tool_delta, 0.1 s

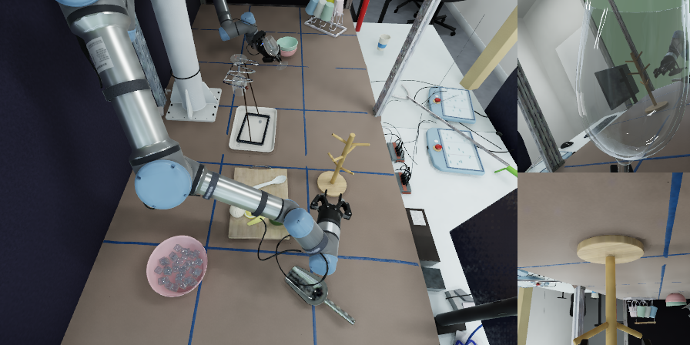R 274 849 484, 31 31 90, -95 0 33, 50. L 115 869 1372, 53 -4 -85, -75 43 -50, 9. Camera 1001, 0 82 57, 100 0 0

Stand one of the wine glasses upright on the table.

R500500500500500500499 L462488414513471461491
